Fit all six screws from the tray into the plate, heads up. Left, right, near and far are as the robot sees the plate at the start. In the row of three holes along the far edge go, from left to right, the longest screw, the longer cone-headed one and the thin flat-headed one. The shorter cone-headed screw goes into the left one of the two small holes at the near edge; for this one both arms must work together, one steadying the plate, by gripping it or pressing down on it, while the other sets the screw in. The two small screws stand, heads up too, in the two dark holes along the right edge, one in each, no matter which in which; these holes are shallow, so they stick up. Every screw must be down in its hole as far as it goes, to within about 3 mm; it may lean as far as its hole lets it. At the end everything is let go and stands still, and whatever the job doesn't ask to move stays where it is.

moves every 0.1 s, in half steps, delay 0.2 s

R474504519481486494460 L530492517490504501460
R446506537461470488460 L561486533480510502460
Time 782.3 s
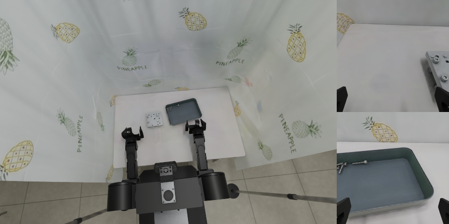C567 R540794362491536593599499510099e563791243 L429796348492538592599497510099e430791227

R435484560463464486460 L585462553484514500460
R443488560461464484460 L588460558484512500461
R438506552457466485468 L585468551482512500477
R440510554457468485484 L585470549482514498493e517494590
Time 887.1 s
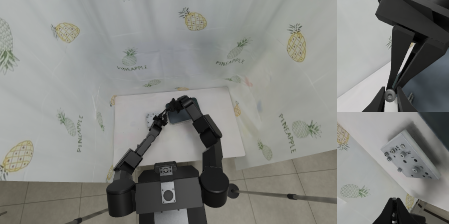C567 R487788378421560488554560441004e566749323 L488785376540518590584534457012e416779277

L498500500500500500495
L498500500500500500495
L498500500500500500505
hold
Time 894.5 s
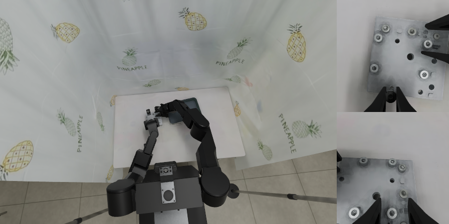C567 R467805377421561492484491598029e544735332 L461802359487589543596500528011e438785273

R510524497
R512522497
R510522499
R508522499
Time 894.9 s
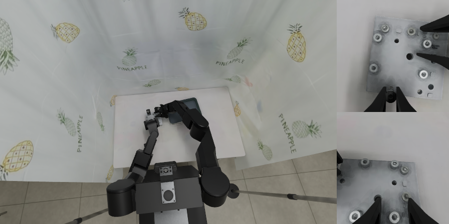C567 R466806376421560492483491598029e543735332 L461802359487589543596500528011e438785273

R510520501
R512516499
R512514501500500496495
R510512499500500496495
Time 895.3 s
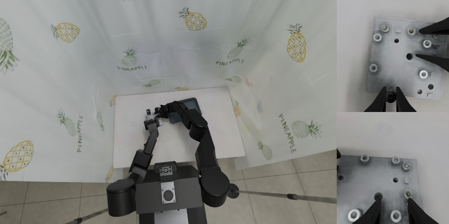C567 R466808376421560492483491598029e541736332 L461802359487589543596500528011e438785273

R510510501500502496492
R506506501500502500492
R506506499500500500492
R506506499500500498492
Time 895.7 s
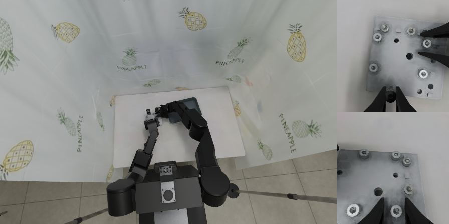C567 R467809376422562492483491598020e541736332 L461802359487589543596500528011e438785273

R504502500500500500494
R502500500500500500495
R504502502500500498495
R504500502500500500495
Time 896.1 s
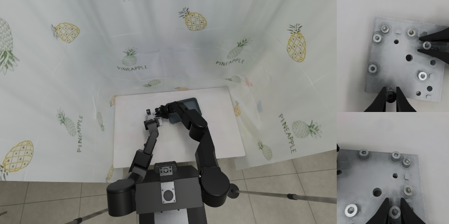C567 R467809376421561492483491598013e541736332 L461802359487589543596500528011e438785273

R502500502500500500506
hold
hold
hold
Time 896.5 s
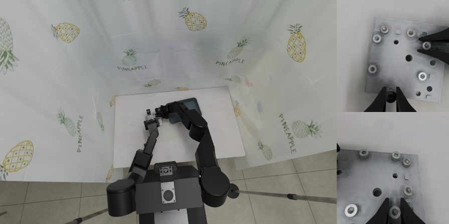C567 R467809376421561492483491598013e541736332 L461802359487589543596500528011e438785273

hold
hold
hold
L499502494
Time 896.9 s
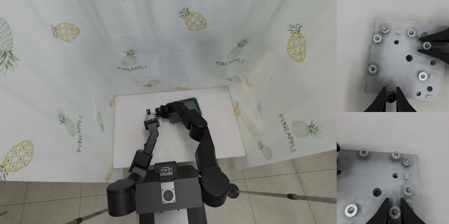C567 R467809376421561492483491598013e541736332 L461802359487589543596500528011e438785273

R504502500 L499502490
L497508490
L496508496
L496508498
L496510498
L496512498e482498500
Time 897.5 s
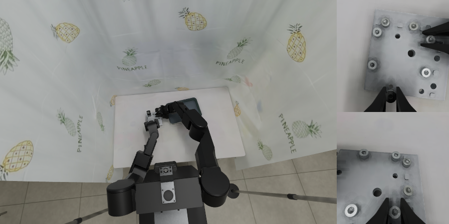C567 R467809376421561492483491598013e541736332 L462804358488590543596500528011e438786271

L496516496e482498500
L488508501501502506500
L482504502
L482504500
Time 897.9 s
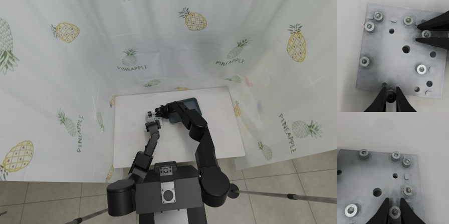C567 R467809376422561492483491598013e541736332 L464806357489590543596498527011e438786271

L484504500
L482504500
L482504500
L484504500
L488502499
L494502499
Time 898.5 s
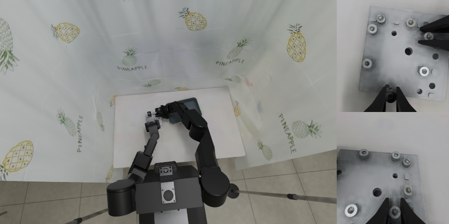C567 R467809376422561492483491598013e541736332 L463806357488589544596499527011e437786271

L494502499
L494502499
L496502500
hold
hold
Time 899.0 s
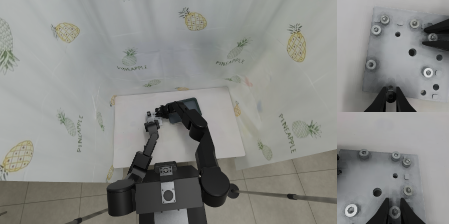C567 R467809376422561492483491598013e541736332 L462806357488589544596500527011e436786271

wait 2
L502504498
L504506498
L504506498
L504506498
L504506498
L502504498
